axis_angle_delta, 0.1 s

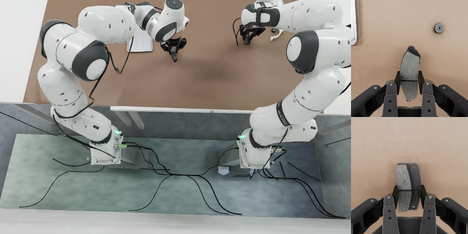R 562 -373 42, 1 -1 -100, 1 -100 1, 39. L 451 48 53, 4 2 -100, 20 -98 -1, 35. Camera -230 24 1069, 29 0 -96, 3 -100 1

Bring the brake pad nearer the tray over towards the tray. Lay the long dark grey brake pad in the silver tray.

right position: -2.6 3.7 1.8; rotation: 0.69 0.25 0.67 0.8; gripper: 0.0
left position: 1.7 2.7 0.8; rotation: -0.39 0.83 -0.40 2.5; gripper: 0.0
